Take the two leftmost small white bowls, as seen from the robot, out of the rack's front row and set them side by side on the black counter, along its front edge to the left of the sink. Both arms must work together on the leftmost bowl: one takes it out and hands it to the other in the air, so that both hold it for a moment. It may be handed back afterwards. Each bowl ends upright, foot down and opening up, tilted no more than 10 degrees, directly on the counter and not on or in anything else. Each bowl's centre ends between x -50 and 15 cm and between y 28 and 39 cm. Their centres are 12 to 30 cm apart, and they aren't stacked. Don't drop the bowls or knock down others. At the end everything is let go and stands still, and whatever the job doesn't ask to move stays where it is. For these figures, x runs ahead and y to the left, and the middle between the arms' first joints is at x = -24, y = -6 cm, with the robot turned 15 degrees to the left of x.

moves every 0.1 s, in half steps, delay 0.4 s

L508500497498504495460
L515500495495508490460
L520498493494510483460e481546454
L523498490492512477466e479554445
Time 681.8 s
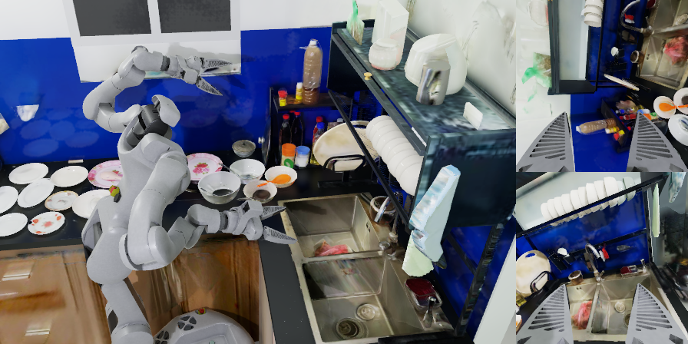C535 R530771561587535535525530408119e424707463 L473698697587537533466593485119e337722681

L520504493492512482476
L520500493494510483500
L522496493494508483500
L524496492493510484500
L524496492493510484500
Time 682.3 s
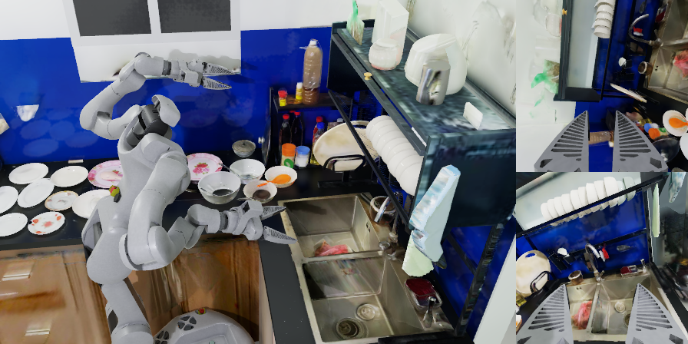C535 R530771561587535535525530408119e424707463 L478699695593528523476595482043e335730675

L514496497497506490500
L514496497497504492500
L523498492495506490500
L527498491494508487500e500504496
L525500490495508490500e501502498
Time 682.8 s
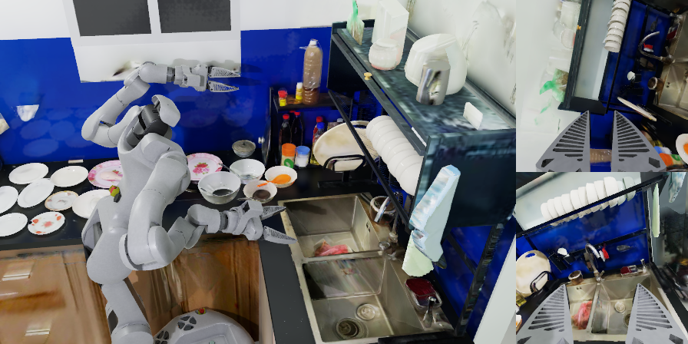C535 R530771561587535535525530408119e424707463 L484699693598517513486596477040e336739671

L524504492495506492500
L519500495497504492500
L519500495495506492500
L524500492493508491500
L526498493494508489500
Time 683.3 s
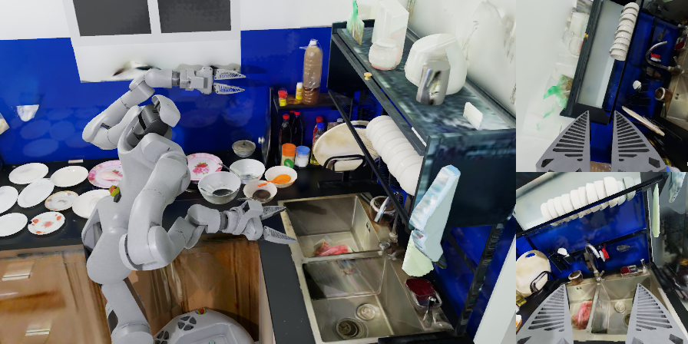C535 R530771561587535535525530408119e424707463 L490700691599509506493596473040e337741672

L527498491495508490500
L525498490495508492500e506494517
L521498491495506492500e505492515
L523504492494506493500
L525502490494508493500
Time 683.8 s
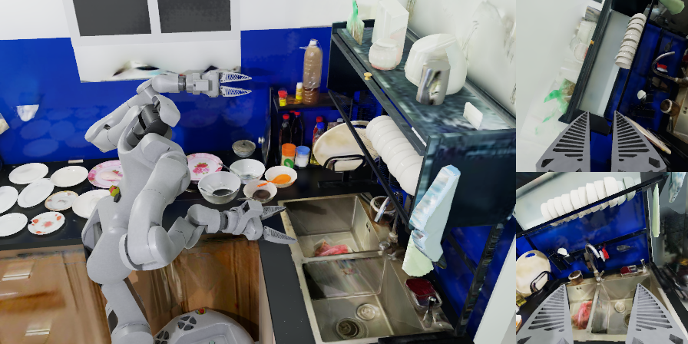C535 R530771561587535535525530408119e424707463 L496701689600501500499595468040e339743674

L527500491495508492500
L527498491493508491500
L527498491493508491500
L523498492495506492500
L523498492494506493500
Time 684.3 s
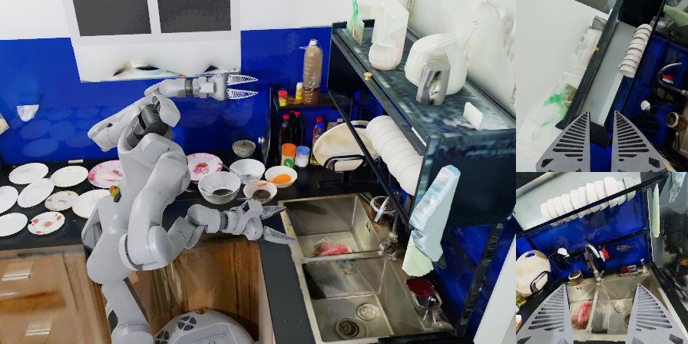C535 R530771561587535535525530408119e424707463 L502701687600494493503592462040e342742679

L525498490494508493500
L527498491492508493500
L527498491492508493500
L527498491492508493500
L523496492493508495500
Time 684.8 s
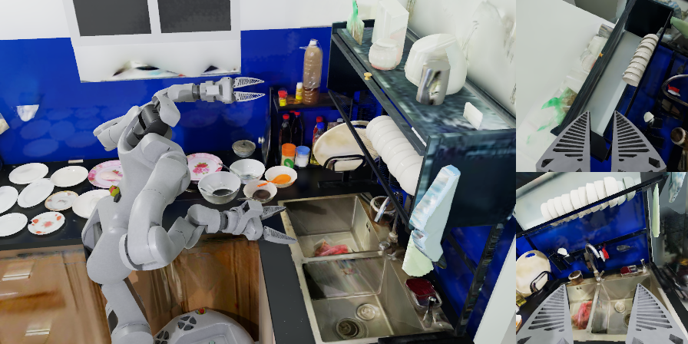C535 R530771561587535535525530408119e424707463 L509702685598487488506589455040e346744684

L523496492493506495500
L526496489491508495500
L526498489491508495500
L525496490491508495500
L526496489490508494500
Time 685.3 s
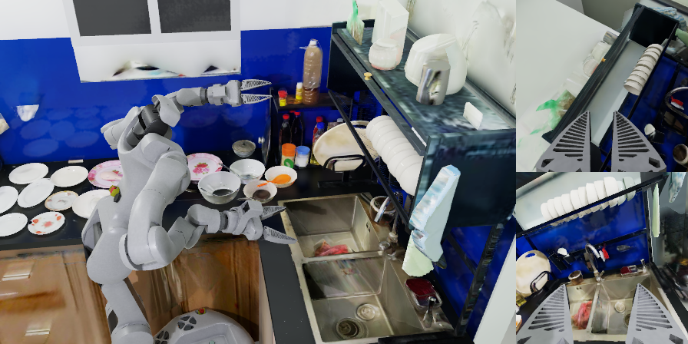C535 R530771561587535535525530408119e424707463 L515703683597482482507585447040e353745690

L523494492491508495500
L523494492493508495500
L524496492491508496500
L525496490489508496500
L527494491489508496500
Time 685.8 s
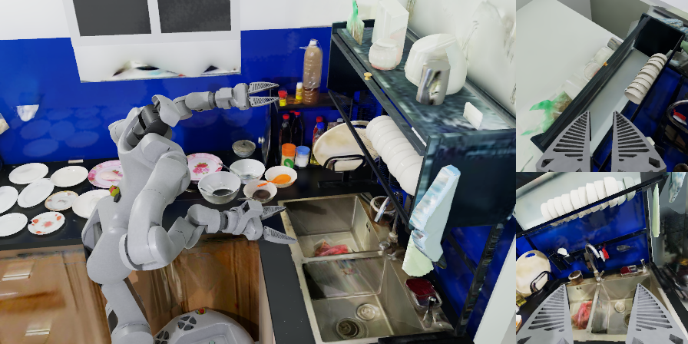C535 R530771561587535535525530408119e424707463 L522704680595476478506579440040e360746695

L527494491491508496500
L522492493493506497500
L522492493490504498500
L525496490489506500500
L526498493489506502500
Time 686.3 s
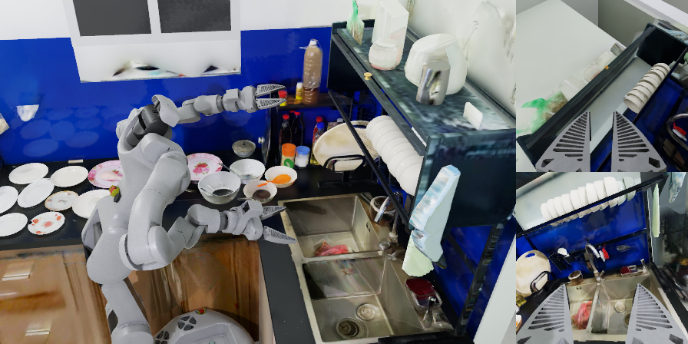C535 R530771561587535535525530408119e424707463 L529705678592472474503573432040e367746700

L527496496489504500500
L528498494487504499500
L523496496489504500500
L523496496490504503500e525490514
L527498496490504505500e527490515
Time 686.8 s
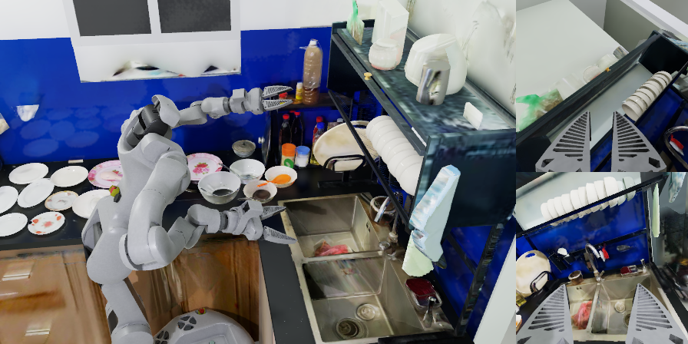C535 R530771561587535535525530408119e424707463 L535705675591469472499566425040e374746704

L530500494490504505500
L529498496489504502500
L527496496489504502500
L523494496490502503500
L525496497490502503500
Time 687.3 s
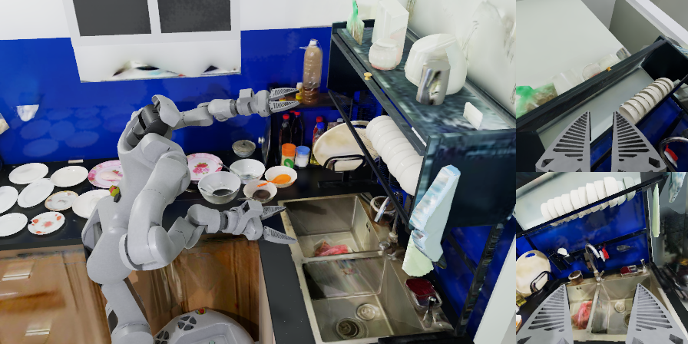C535 R530771561587535535525530408119e424707463 L541706673590469471494558419040e381746706

L527500496488504504500
L527496496488504504500
L527496496488504504500
L529496496488506504500
L525496497490504503500
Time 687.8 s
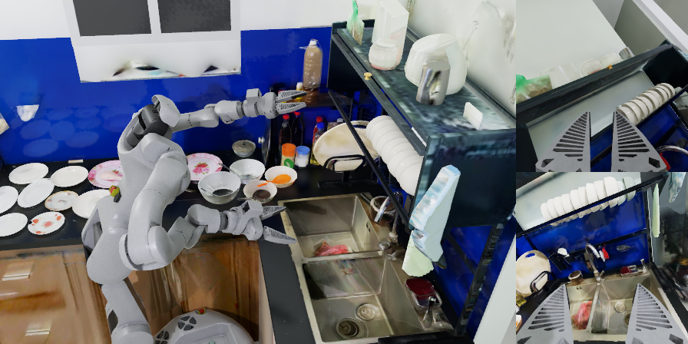C535 R530771561587535535525530408119e424707463 L548707671590469470489549414040e388747708

L523496496492504503500
L526498493489504506500
L528498494487506506500
L528498494487506506500
L528498494489506506500
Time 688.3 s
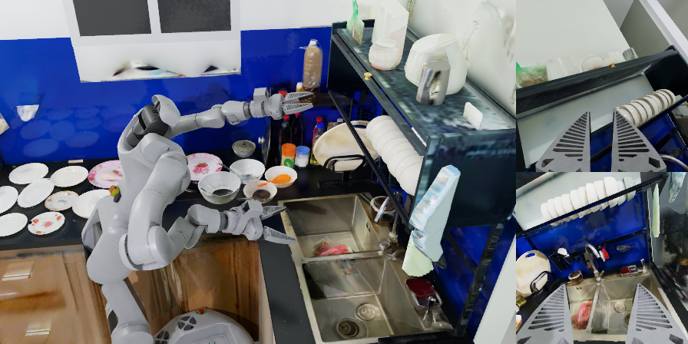C535 R530771561587535535525530408119e424707463 L554708669590469469483540410040e395749709

L521498495492504503500
L521498495492504503500e526514495
L527502491489506506500
L530502490486506508500
L527498491486506508500
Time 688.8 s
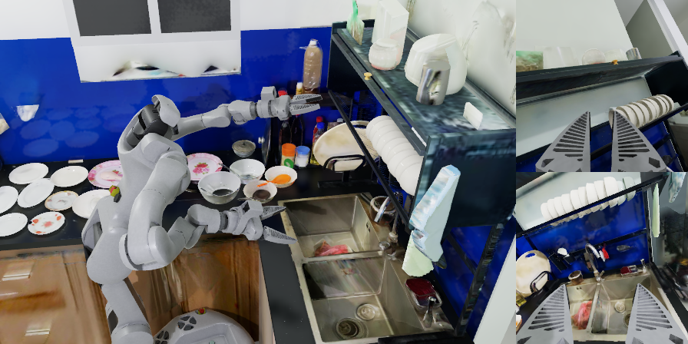C535 R530771561587535535525530408119e424707463 L561708667590471468476529407040e402751709

L527498491489506506500
L527500491488508508500
L529500492486508509500
L529500492486508508500
L528500489486508508500
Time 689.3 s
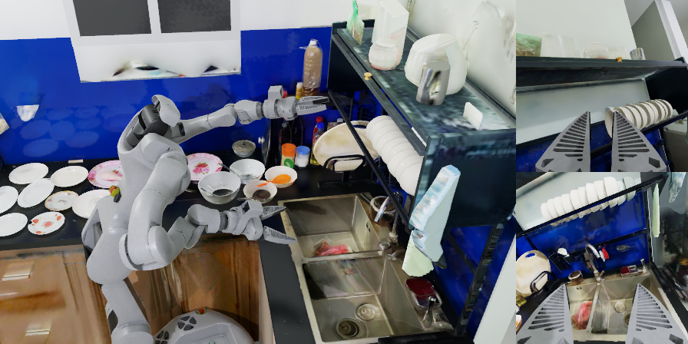C535 R530771561587535535525530408119e424707463 L567709665590473466471518406040e409753708

L520498493491506507500
L520500493488506508500
L525502490486508509500
L528504489485510511500
L523500492487508510500
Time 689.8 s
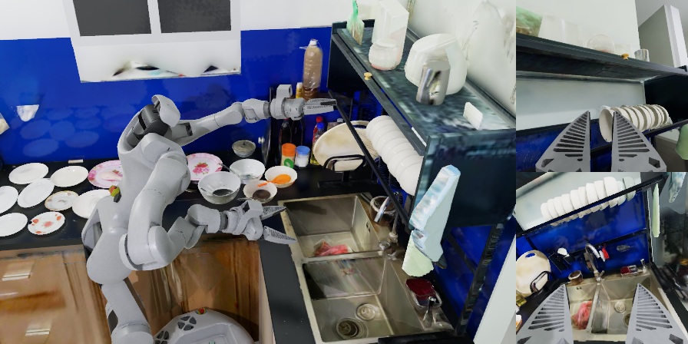C535 R530771561587535535525530408119e424707463 L574710663590476463463505407040e417753707

L523500492485508511500
L525500490482510514500
L527502491483510515500
L528500489483510517500
L526500489480512518500e540494492
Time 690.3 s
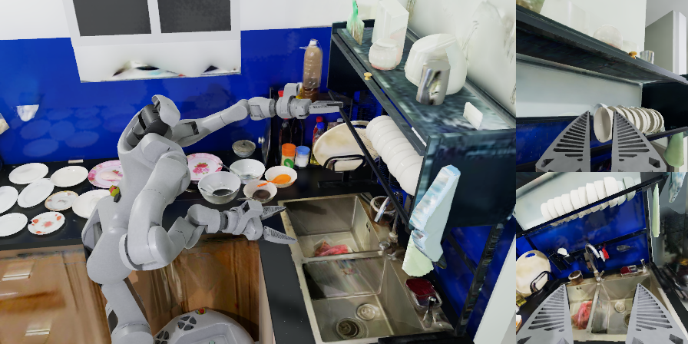C535 R530771561587535535525530408119e424707463 L580711661589479460457490410040e423753706

L523498492483510515500e534496490
L518496492482508514500
L517496494481508516500
L517498496483508515500
L517496496483508515500
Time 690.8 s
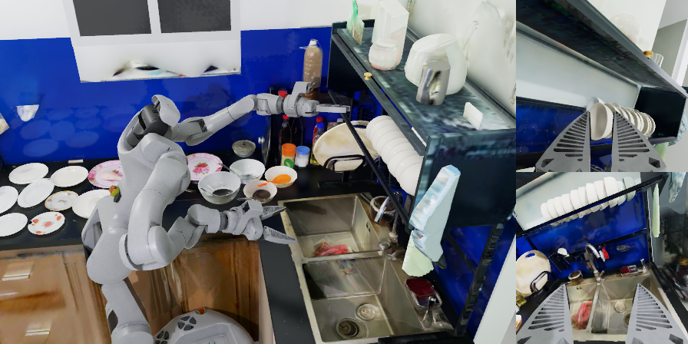C535 R530771561587535535525530408119e424707463 L586712659588486455453469418040e431751705

L516498498483508517500
L514498497483506515500
L509496499490504509500
L508496497489504511500
L510498497486504514500
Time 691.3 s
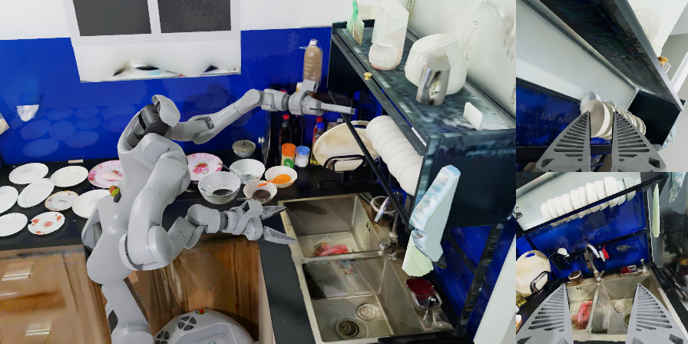C535 R530771561587535535525530408119e424707463 L591713657586491450452450428040e438748704

L510498497487506512500
L507498498487504510500
L507496498486504514500
L508498497483504515500
L510496497483504515500
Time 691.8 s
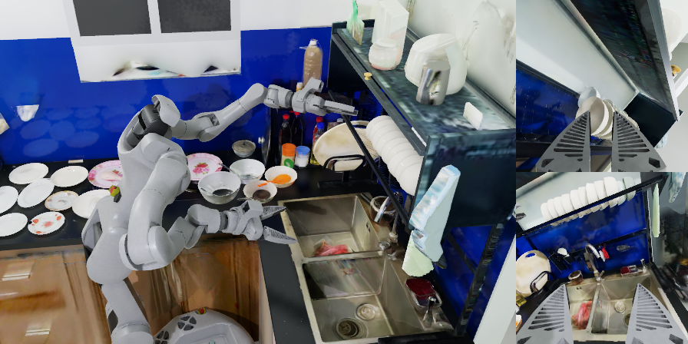C535 R530771561587535535525530408119e424707463 L593713657585494447456436437040e443745703

L506498496487504510500
L505496498484504513500
L507498498478504519500
L508498497483504515500
L506498496481502516500
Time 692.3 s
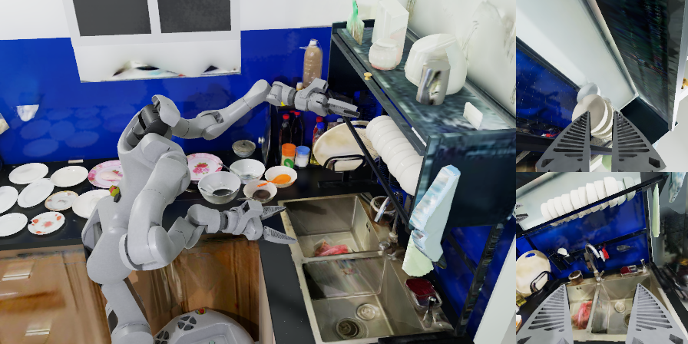C535 R530771561587535535525530408119e424707463 L595713656583497445463424447040e448743702

L505496498473502520500
L506500496476502518500
L505500498479502515500
L504496501488500508500
L503498503
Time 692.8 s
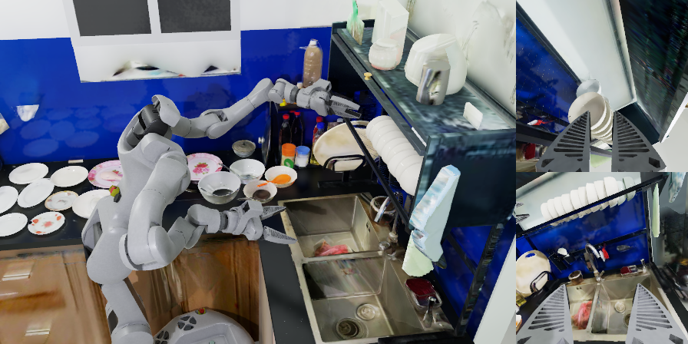C535 R530771561587535535525530408119e424707463 L597713656582500443474411463040e451741700

L501494503
L501494503
L501496503
L501496503
L501496503
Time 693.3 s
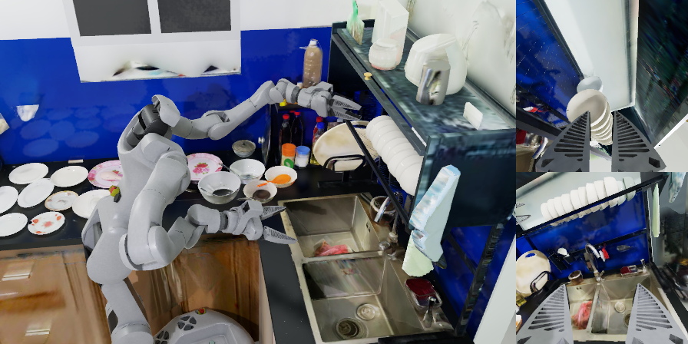C535 R530771561587535535525530408119e424707463 L597714655581501442482405474040e453742698

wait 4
L509500493
L519500484
L515502484
L515500484
L522504483
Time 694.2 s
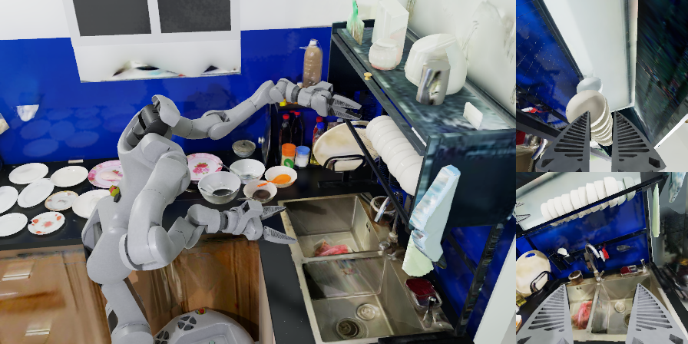C535 R530771561587535535525530408119e424707463 L598713655582500442482405474040e454741698

L523502479
L523500479
L523502479
L517502485
L517502485502502501500
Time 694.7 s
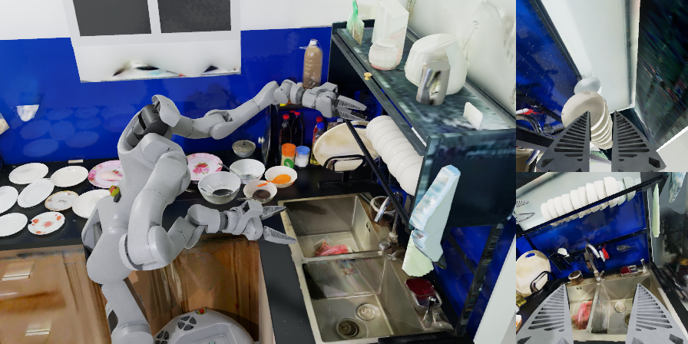C535 R530771561587535535525530408119e424707463 L602713652582500442482405475040e457739696

L520502482
L521500478
L522502476
L523502479
L521502478
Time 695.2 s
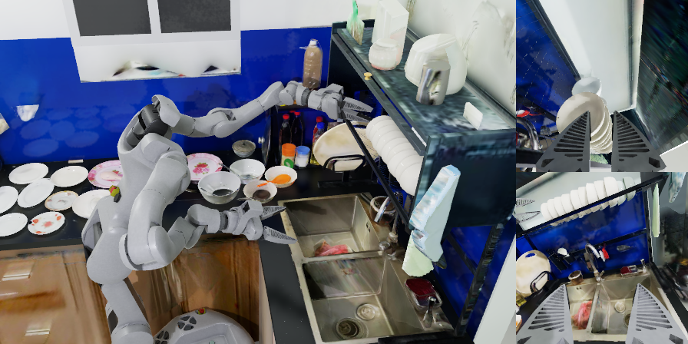C535 R530771561587535535525530408119e424707463 L607713648581500442482405475040e461736694

L521502478503500499500
L523502479
L517500485
L515500484
L517504483
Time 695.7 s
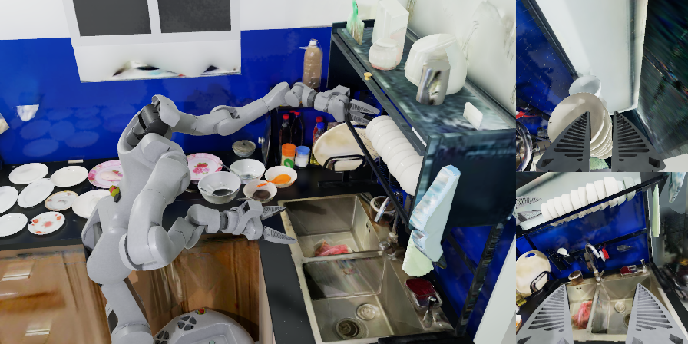C535 R530771561587535535525530408119e424707463 L613713643581500442482405474040e465732692

L511504487502500501460
L504502495502500501460
L501504498502500501479
L499506497502500501494
L499504497502500501494
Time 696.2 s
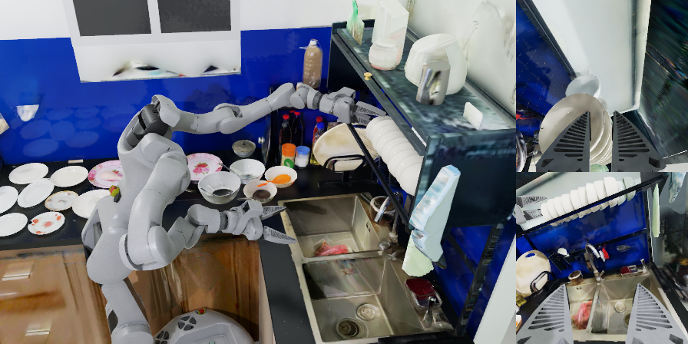C535 R530771561587535535525530408119e424707463 L617712639581500442481405474020e468729689

L501504498502500501494
L499500502
L499494504
L496480511
L493470519
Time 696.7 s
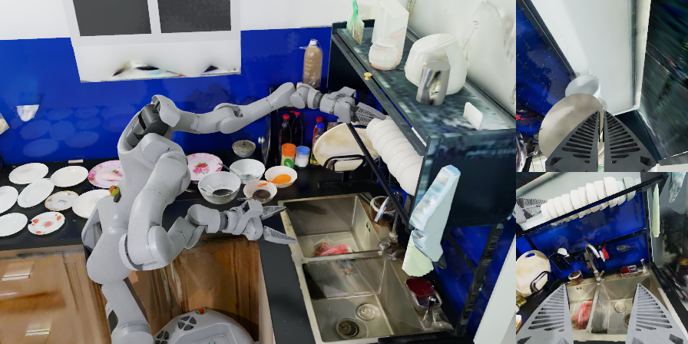C535 R530771561587535535525530408119e424707463 L617713639581501442482405473006e468728689

L489456528
L485450533
L485454527
L487462523
L491478512
L494490504
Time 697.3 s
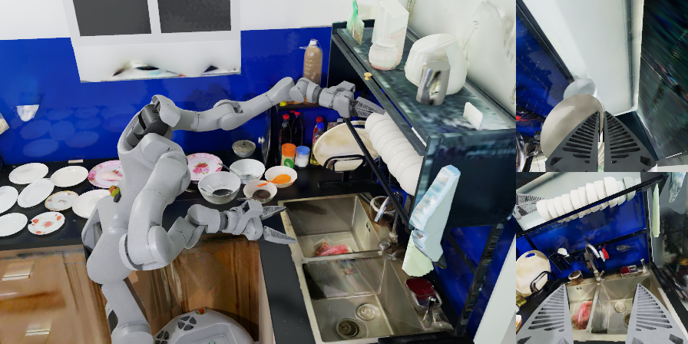C535 R530771561587535535525530408119e424707463 L616707643581502442483405473006e468725691

L496496500
L497496501
hold
L497498501
L498496499
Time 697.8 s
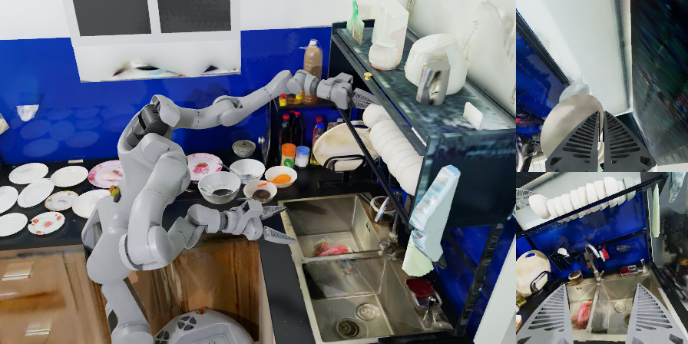C535 R530771561587535535525530408119e424707463 L614701646581502442482405472006e467722692

L498496499
L498496499
hold
hold
hold
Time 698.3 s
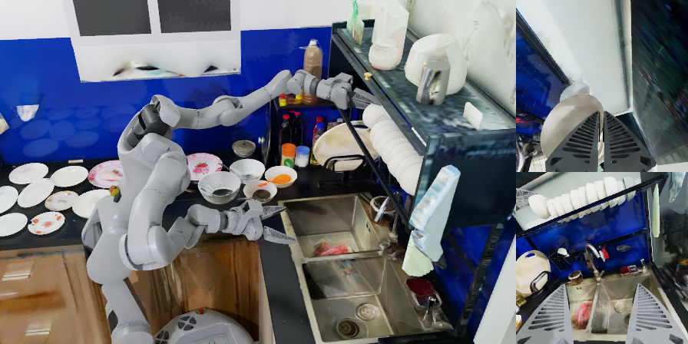C535 R530771561587535535525530408119e424707463 L614702646581502442482405473006e467722692

R503502503499498497460 L489500500
R503502508498496493460 L476500501
R502502507498498493460e477528504 L482506502
R504500506498498493468e467532507 L484510502503500499494
R512492509497496490477 L479504505
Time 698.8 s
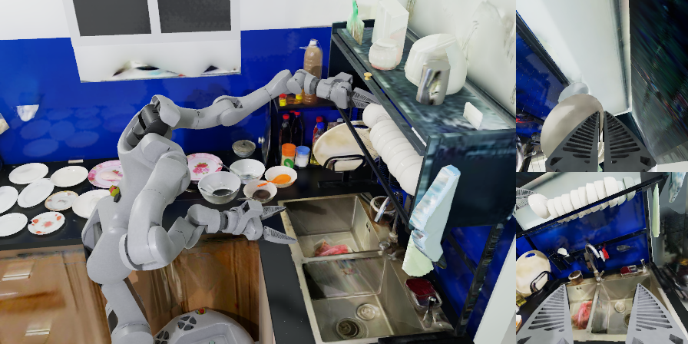C535 R530771561587535535525530408109e423707463 L613701646581501442482405473006e467723693

R510498508497496490500 L473502504503500497494
R505502510497496490500 L473506503505500498494
R507500509497496490500e494526504 L473508503504500500494
R507500509497496492500e492526503 L471506502505502498494
R508500507497496492500 L471508502508502497494
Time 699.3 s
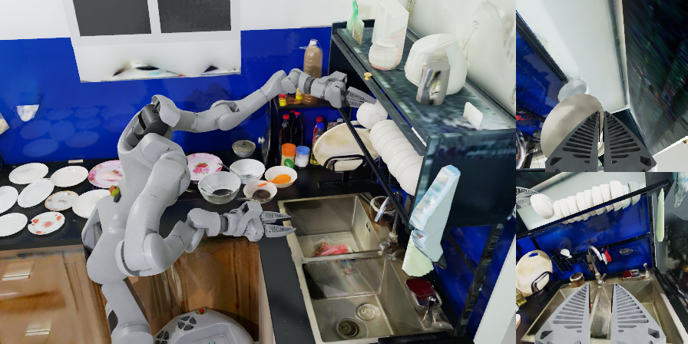C535 R531771563588530537529527408041e421713464 L607700646581501441480406471006e464729694

R505502510497496492500 L471508502508502497494
R506502513498496493500 L471508502508502497494
R506502511498496493500 L471508502508500497494
R507500509499496491500e499526504 L471508502508500497494
R507500509499498491500e494528504 L471508502506502496494
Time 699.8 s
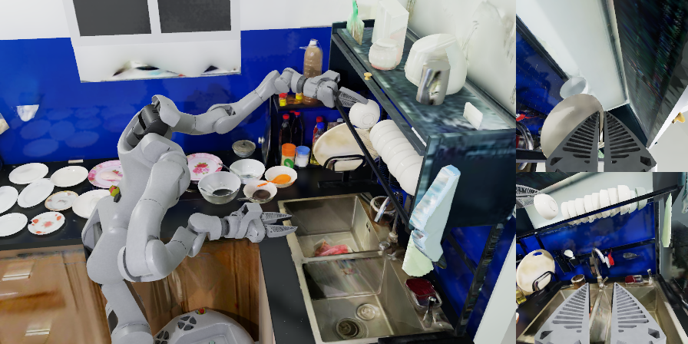C535 R532772565588526539534522409041e421718464 L600700647580502440477408467006e460734696

R509498505498498493500 L478508502
R508500507496498494500 L478508500505502498494
R505502510497496492500 L474510501508500497494
R504504512497496492500 L471512502508500497494
R506502511498498493500e493526506 L472514500508502497494
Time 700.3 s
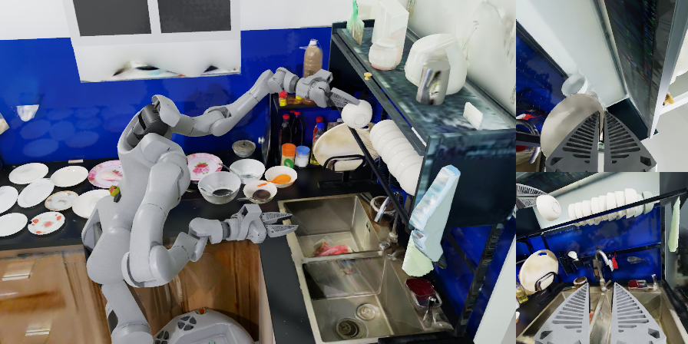C535 R533773568589521542538519410041e423723464 L593701647579502439473411462006e455738699

R508500512498498493500e488528508 L473514503508502497494
R512498509497496490500 L471510502508502497494
R507500509497496490500 L472512500508502497494
R505502510498496493500 L477510500508500497494
R506498511498498493500 L478514500508500497494
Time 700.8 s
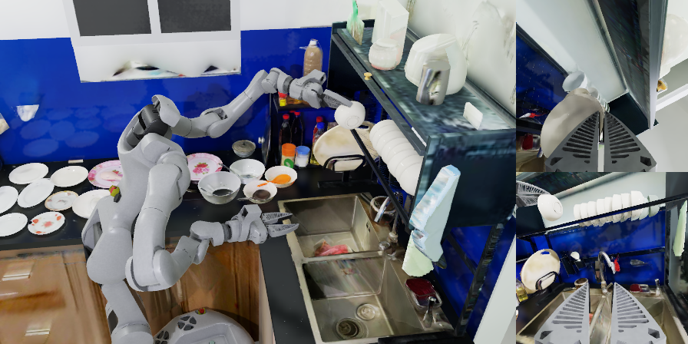C535 R534774570588517543541515410041e424727465 L586703647579503438470415457006e451741700

R506500511498498493500e488524508 L476518501508502497494e472502517
R508500512498496493500e486524509 L475520503508502497494e468500517
R510500508497496492500 L476520506508500497494
R505504508497496492500 L477518504508500497494
R504506512497496492500 L476518501508500497494
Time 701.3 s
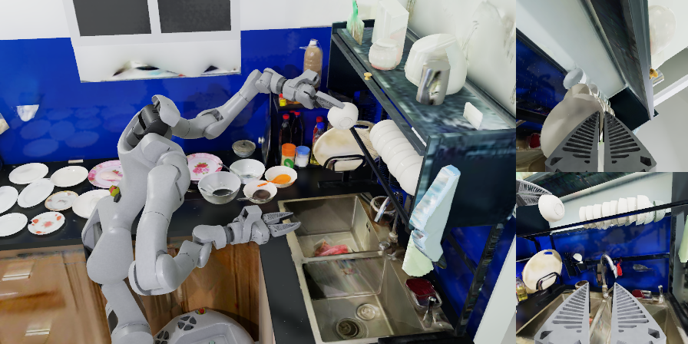C535 R535774573588513546544511411041e425732466 L579704647578504437466419452006e446743702

R506500513498496493500 L476518501508500495494
R506498511498498493500e495520509 L478518500508500497494e468498516
R506500511498498493500e492522510 L481522499508502497494e468494517
R509502510498498493500 L483522506508500497494
R506502511497496492500 L483526504508500497494
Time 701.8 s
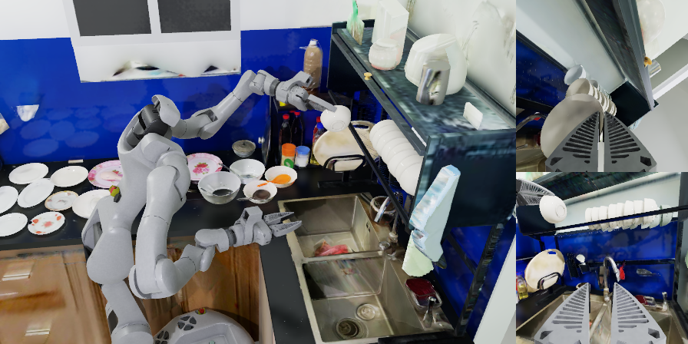C535 R536775575587509548548506412041e425736467 L573707647577505437462424447006e440745705

R506500511497496492500 L480526501508502497494
R506502513497496492500 L478528500508502497494
R505502515497496490500 L480526501508502495494e465498512
R505500515499494491500 L481528499508502495494e464492514
R507498509500496494500 L492520505507498498494
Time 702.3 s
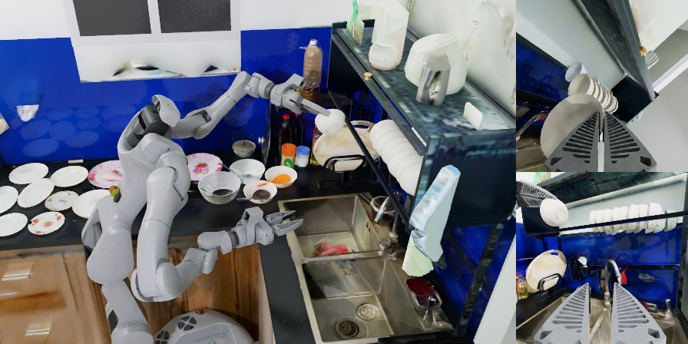C535 R538776578587505550550502413041e425741469 L567712647577507436458429443006e433745708

R505500508498498495500 L494522504505498498494
R504500512498496493500 L492524503506500496494
R504504512497496492500 L490530503508500497494e476500506
R506502511497496492500 L489530500508502497494e476496508
R506500511498496493500 L490530503508500497494
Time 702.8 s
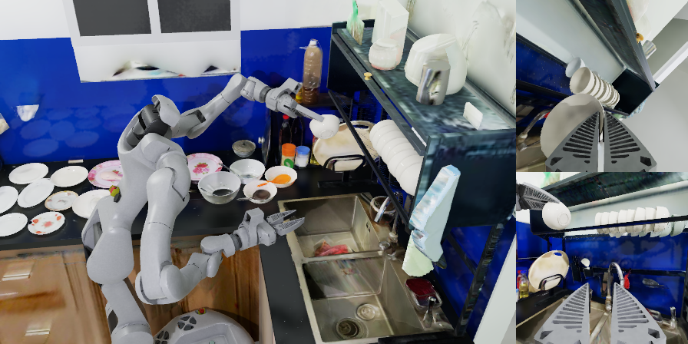C535 R539777580585501552552497415041e427745470 L562717646576508435455435439006e427745709

R506502513498496493500 L490532503508500497494
R506500513499496491500 L490528503508500495494
R505498508498498493500 L495520502506500496494
R505498508498498495500 L497520501503500497494
R505502510498496495500 L497524503506500496494
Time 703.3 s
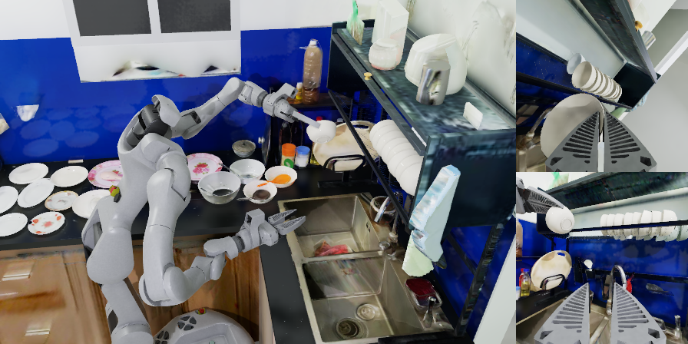C535 R540778583583497555555492417041e429748471 L559723646575510435451441435006e422746710

R505506510498496495500 L497528503508500495494e482500502
R504502512498496493500 L497530503507502494494
R504500512498496493500 L497532501506502496494
R506500511498498493500 L496532500508500497494
R504502512498496495500 L496532500508500497494
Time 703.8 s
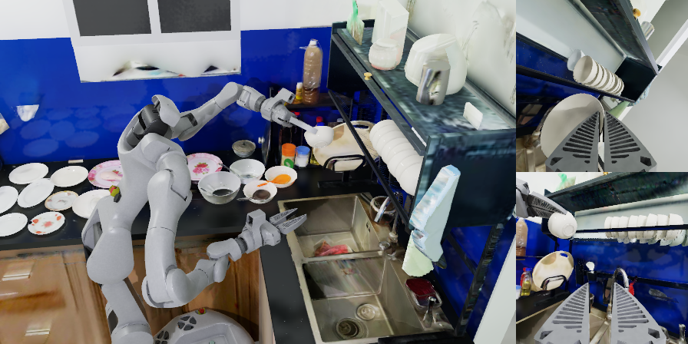C535 R541778585582494557557488418041e431751472 L557729646575511434449447433006e418748710

R506502511498496495500 L496530500506502496494
R505502510495496496500 L496530500506502496494
R504502512494496500500 L496530500508500497494
R504502512493494502500 L496532499508500495494
R504502512495494502500 L496532499507502494494
